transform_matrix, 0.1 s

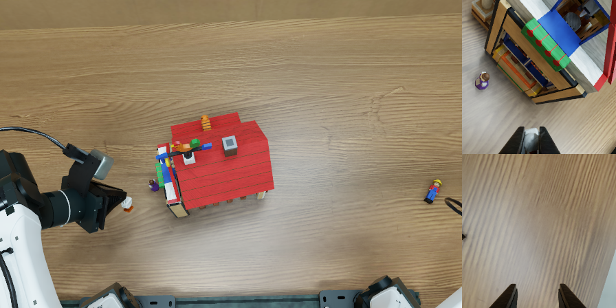R 102 -448 173, 13 -40 -91, -95 -32 0, 25. L 213 239 192, 34 -61 -72, -54 -75 39, 9. Camera 34 36 906, 34 -1 -94, -3 -100 0
right matrix: 0.295 -0.946 0.134 0.102 -0.860 -0.324 -0.395 -0.448 0.417 0.002 -0.909 0.173; gripper: 0.025
left matrix: 0.775 -0.536 0.336 0.213 -0.252 -0.749 -0.613 0.239 0.580 0.390 -0.715 0.192; gripper: 0.009

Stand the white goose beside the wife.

right matrix: 0.295 -0.946 0.134 0.102 -0.860 -0.324 -0.395 -0.448 0.417 0.001 -0.909 0.173
left matrix: 0.638 -0.572 0.515 0.199 -0.128 -0.739 -0.661 0.235 0.759 0.356 -0.545 0.168; gripper: 0.000
